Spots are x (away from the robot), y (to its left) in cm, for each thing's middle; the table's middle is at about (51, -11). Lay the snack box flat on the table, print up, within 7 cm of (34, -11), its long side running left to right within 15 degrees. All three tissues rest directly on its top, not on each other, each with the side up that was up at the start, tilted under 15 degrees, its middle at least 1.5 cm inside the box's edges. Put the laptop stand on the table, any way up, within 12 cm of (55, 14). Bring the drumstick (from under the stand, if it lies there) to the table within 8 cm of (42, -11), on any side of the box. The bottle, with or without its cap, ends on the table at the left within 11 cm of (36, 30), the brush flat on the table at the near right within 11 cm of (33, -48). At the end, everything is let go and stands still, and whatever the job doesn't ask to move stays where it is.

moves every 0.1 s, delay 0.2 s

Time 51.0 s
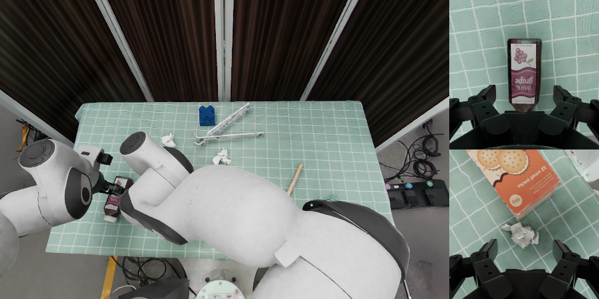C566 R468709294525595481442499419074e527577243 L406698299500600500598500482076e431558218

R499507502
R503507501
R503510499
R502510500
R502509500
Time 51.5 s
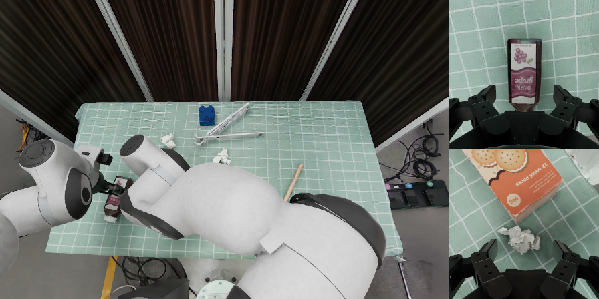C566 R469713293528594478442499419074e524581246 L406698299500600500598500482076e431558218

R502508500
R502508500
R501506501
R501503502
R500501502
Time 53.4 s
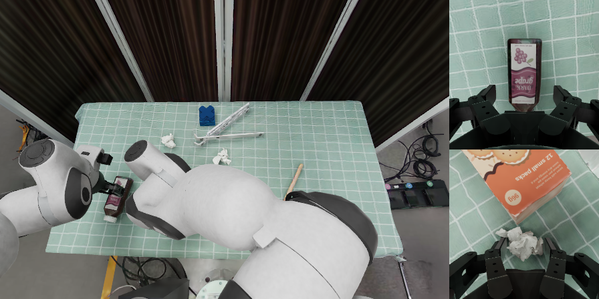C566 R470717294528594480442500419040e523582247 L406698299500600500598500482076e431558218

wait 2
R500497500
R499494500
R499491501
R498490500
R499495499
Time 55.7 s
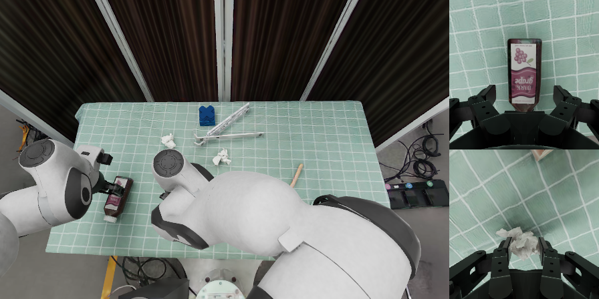C566 R455713310482597513450502413035e530578246 L406698299500600500598500482076e431558218

R486501514509497513500
R486501515508497513500
R486500516508497512500
R486499516509498512500
R485500514509498513500
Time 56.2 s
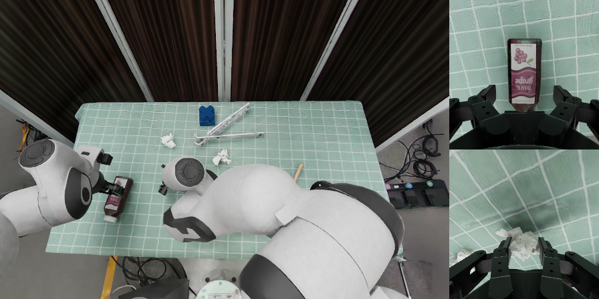C566 R448713318460588526454505412035e531584253 L406698299500600500598500482076e431558218

R486501513508497513500
R488502515508497513500
R489501515509497512500
R488500510508497512500
R491500505505498508500
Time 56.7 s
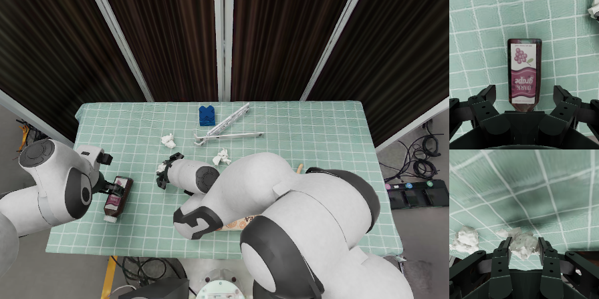C566 R441713326439570537456509411034e533595264 L406698299500600500598500482076e431558218

R495499507504498507500
R495499507505499507500
R493500505506498508500
R498501504504499505500
R500501502501500503500
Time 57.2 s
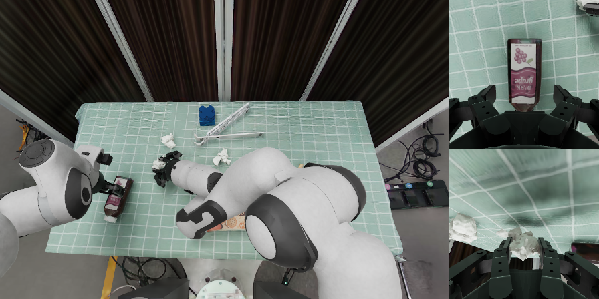C566 R438714330430558541458511410034e539606271 L406698299500600500598500482076e431558218

R499505498
R496503497
R500502501e509510504
R501502501
hold
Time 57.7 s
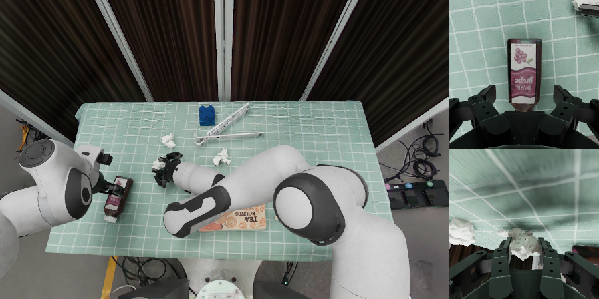C566 R438715330429558541457511410034e548615277 L406698299500600500598500482076e431558218

hold
hold
hold
R500501499500500500540
R500501499500500500540
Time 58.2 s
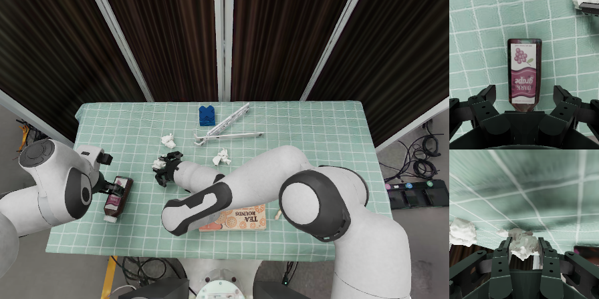C566 R438715330429557541457511410034e550616278 L406698299500600500598500482076e431558218

R500501499500500500540
R500497501501500500531
R500496502501500500522
R500497502500501501513
R500497502
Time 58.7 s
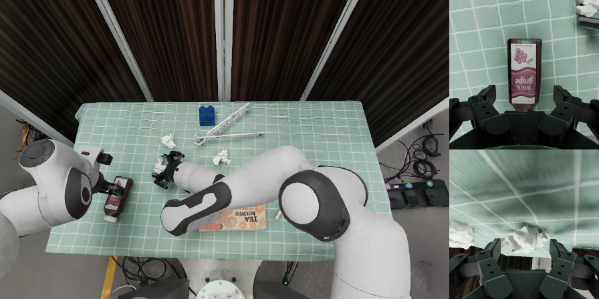C566 R438716329429558540458511410076e550617278 L406698299500600500598500482076e431558218

R500497501
R500497501
R501497501
R501497501
R501497501
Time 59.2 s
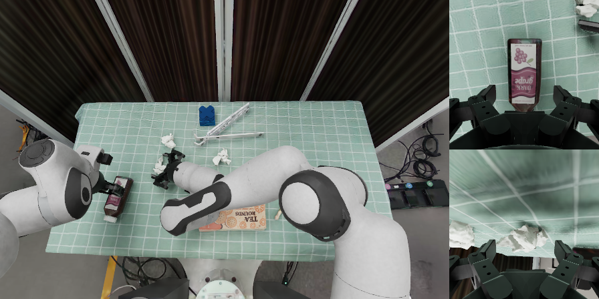C566 R438716329429558540457510410078e550617278 L406698299500600500598500482076e431558218

R500498501
R500498501
R500497501
R501497502e499497499
R501497502
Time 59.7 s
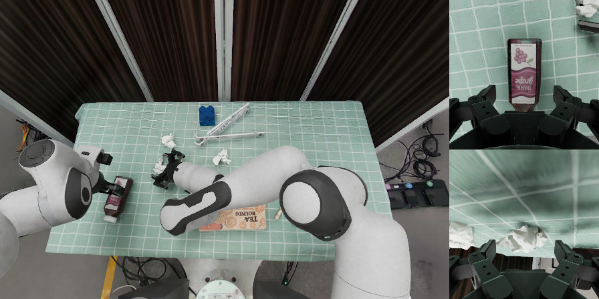C566 R438716329429558540457510410078e550617278 L406698299500600500598500482076e431558218

R501497502
R500497501
R499497501
R500484501500496497507 L500500500500500500509
R500471501498492495507 L500500500500500500509
R507464501496488492500 L500500500500500500506
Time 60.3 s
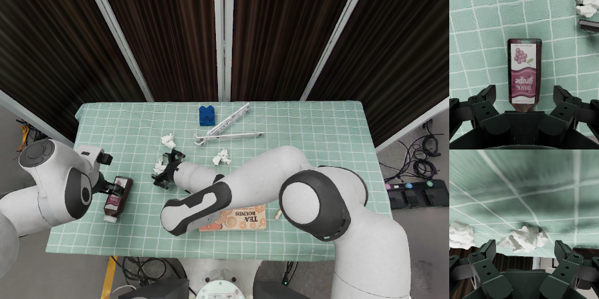C566 R437716329429559539459511409081e551613276 L406698299500600500598500482079e431558218

R515468501496486490500
R524483501496485488500
R526488502497484488500
R528492502497484488500
R529493503498484489500
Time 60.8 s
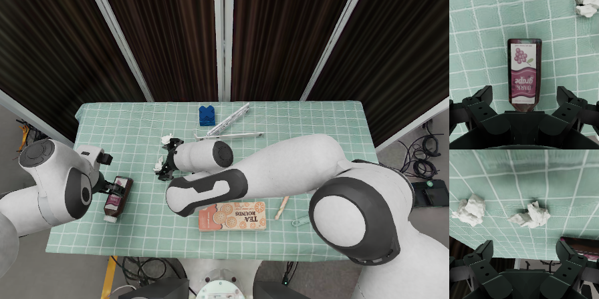C566 R446703329436575515489510401085e559596269 L406698299500600500598500482085e431558218

R529493503499484488500 L508501507500504500500
R529493503500484488500 L517502514500508500500
R529493503500484487500 L524503520499510500500
R529494503501485488500 L523503519499510500500
R531495504502485487500 L520502518500510500500
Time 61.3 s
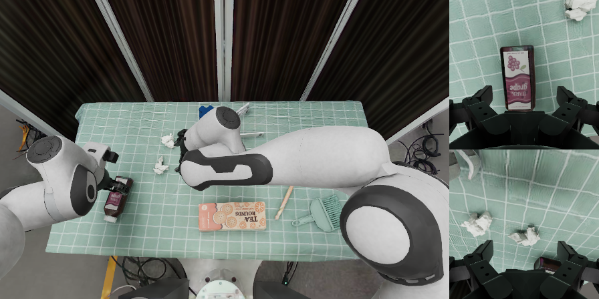C566 R462700330452588496520507402085e565589264 L413699305500600500596500470085e431558221

R532497504503484487500 L521502518500510500500
R534498504503484487500 L523503519500510500500
R534499506504485488500 L523503520499509500500
R536501505505485488500 L522502519499509500500
R537502505505484488500 L521502519499510500500
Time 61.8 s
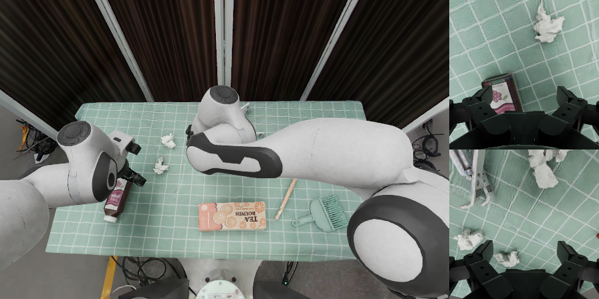C566 R476700332473596490547504412085e565585261 L424700313500600500589500455085e432560227

R534501505505486489500 L520503518500509500500
R529501505505489491500 L516503514500508500500
R523500504505491493500 L513502511500506500500
R514501501503495496500 L507501506500503500500
R512500502503496497500 L506501506499503500500
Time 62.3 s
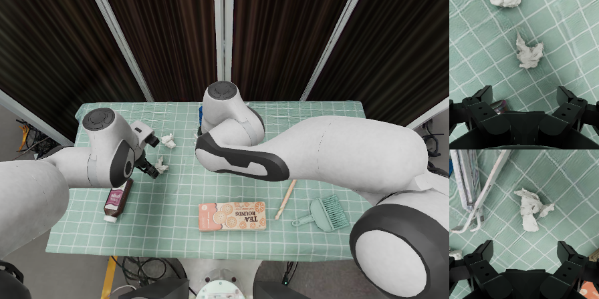C566 R492701333492600494567501426085e565581258 L434700321500600500581500441085e432562233

R512500502503495497500 L506502506499503500500
R514500502503495497500 L507502507500503500500
R511500502502496498500 L506502505500503500500
R510500503502497498500e496495495 L504501504
R509499502503497497500e496495495 L504501505500502500500
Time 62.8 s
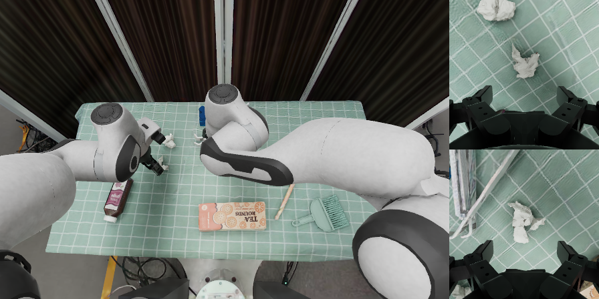C566 R497701334497600497573500432085e564579256 L437700324500600500578500437085e433563235

R508499501503497497500 L505501505
R508499501502496498500 L505502504500502501500
R507500502 L503501502
R504499502 L501501501
hold
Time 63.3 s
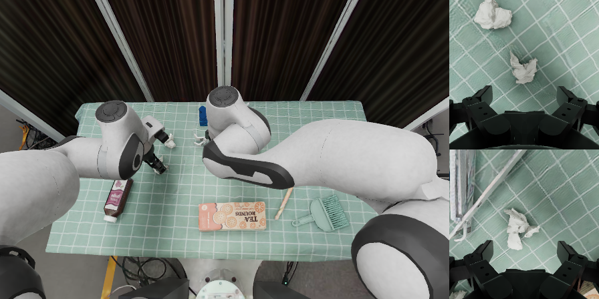C566 R501701334500600499576499435085e564578255 L439701325499600500576500435085e433563236

hold
hold
hold
hold
hold
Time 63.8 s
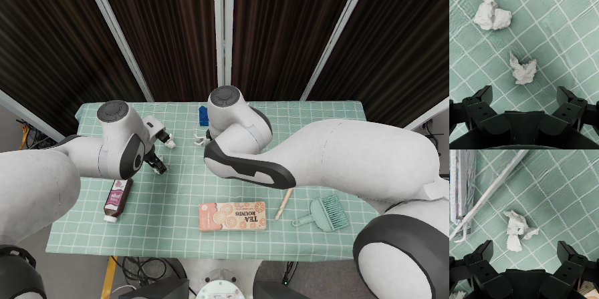C566 R501701335500600499576499435085e564578255 L439701325499600500576500435085e433563237

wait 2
R499509501501498500500 L503510502500500500483
R499518501501496500500 L504519503500500499483
R499525501500495500500 L505525504500500499486
R499523502500496500500 L502521503500500500495
R499516504 L501514503
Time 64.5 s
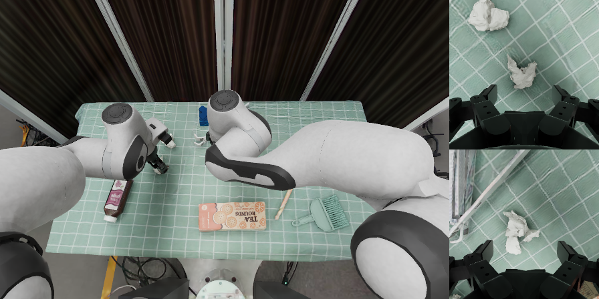C566 R501708334500600500580500439085e564580257 L440708326500600499576499435068e432565241

R498508503 L502507502
R499507502500499500500 L501507501
R500508502 L500507501
R500510501 L500509500
R499510502 L500509501
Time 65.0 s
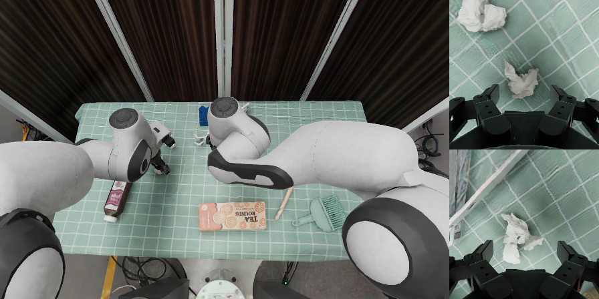C566 R500712335500600500581500441085e564583260 L440712327500600499576500435068e432568246

R499507502 L500507501
R499508502 L500507501
R499508502500499500500 L501506500
R500505502 L500504500
R500502502
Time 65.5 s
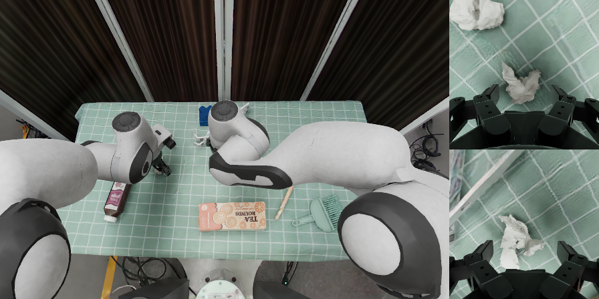C566 R500716335500600500581500442085e564585262 L440717327500600499576500435068e432570249

hold
hold
hold
R500501501499500499460 L500499500500500500460
R499502501499500500460 L500499500500500500460
R499502500500500500461 L500499500500500500463
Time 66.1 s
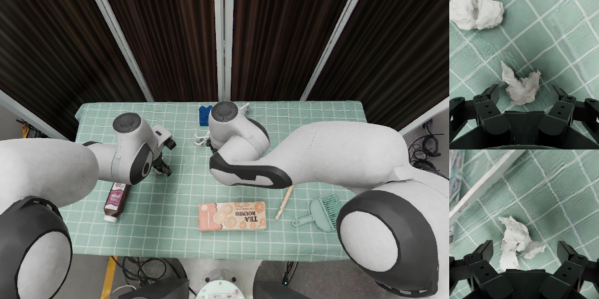C566 R501716335500600500581500442081e564586262 L440717327500600499576500435064e431570249

R499502500500500500471 L500499500500500500471
R500501500500500500481 L500499500500500500480
R500500500500500500490 L500500500500500500489
R500500500500500500493 L500500500500500500494
R500500500500500500493 L500500500500500500494
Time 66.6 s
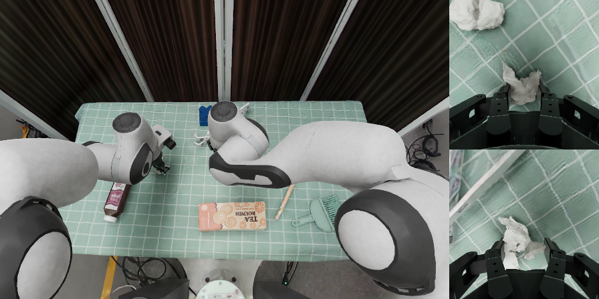C566 R500717335500600500581500442049e564586262 L440717327500600499576500435033e432569248

R500488500500500500493 L500488500500500500494
R500476500 L500476500
R500479499 L501480499
R501493497 L501493498
R500505497 L500506498
R500503500 L500504501
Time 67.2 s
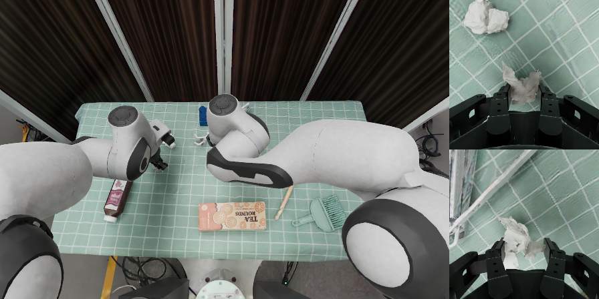C566 R500710335501600500581499442049e564583260 L440710327499600499576500435033e432567244

hold
hold
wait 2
R506496489
R511492479
R516488470
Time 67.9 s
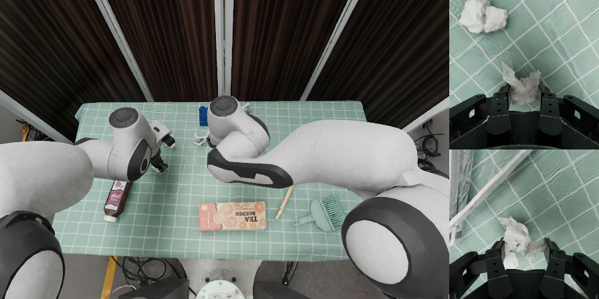C566 R501710335501600500581499442049e564581258 L440711327499600499576500435033e432567245

R515487470
R515488470
R514488471
R515488471
R514488471
